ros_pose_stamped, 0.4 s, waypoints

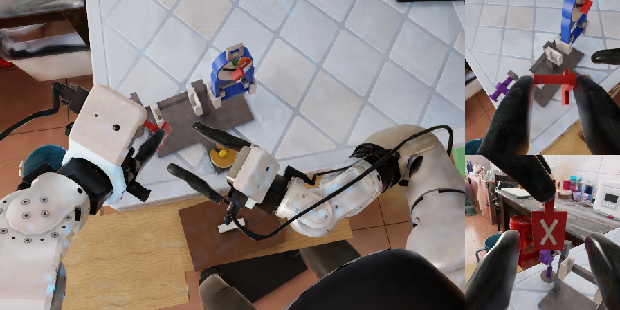R 271 24 242, 88 48 6, 47 -88 8, 49. L 310 56 283, 41 -65 -64, -88 -46 -10, 30. Camera 141 43 680, 21 -13 -97, -54 -84 0
right_pose: {position: {x: 0.2705, y: 0.0241, z: 0.2415}, orientation: {x: -0.658, y: -0.197, z: -0.711, w: 0.151}}
right_gripper: {position: 0.0488}
left_pose: {position: {x: 0.3101, y: 0.0564, z: 0.2826}, orientation: {x: 0.761, y: -0.489, z: 0.386, w: 0.181}}
left_gripper: {position: 0.0300}

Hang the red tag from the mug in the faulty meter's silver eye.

right_pose: {position: {x: 0.3020, y: 0.0424, z: 0.2429}, orientation: {x: -0.663, y: -0.190, z: -0.709, w: 0.146}}
right_gripper: {position: 0.0503}
left_pose: {position: {x: 0.3101, y: 0.0565, z: 0.2821}, orientation: {x: 0.761, y: -0.489, z: 0.385, w: 0.181}}
left_gripper: {position: 0.0000}
